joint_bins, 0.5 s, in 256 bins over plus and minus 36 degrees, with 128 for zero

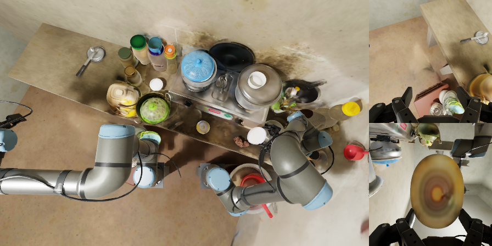R joints -143 -119 -100 -170 135 -26, 223 -408 291, 20 93 32, -97 23 -7, 86. L joints -1 -93 -81 -84 72 40, 228 757 401, 35 19 -92, 71 -70 12, 88. Camera 73 -14 1192, 23 0 -97, 2 -100 0

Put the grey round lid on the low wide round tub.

128 130 134 142 120 131 191 128 128 127 128 127 128 255
